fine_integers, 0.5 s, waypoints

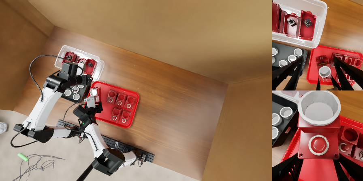R 264 159 74, 52 22 -82, 41 -91 1, 67. L 406 245 191, 32 -2 -95, 24 -97 10, 78. Camera 365 -132 944, 10 4 -99, 34 -94 0
26382,15908,7439,-28298,-6140,-8908,6679,40558,24468,19127,30193,3903,4910,7765

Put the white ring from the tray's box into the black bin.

25851,16154,5845,-28253,-5342,-9464,2566,36520,21387,20286,30749,5489,3617,7785
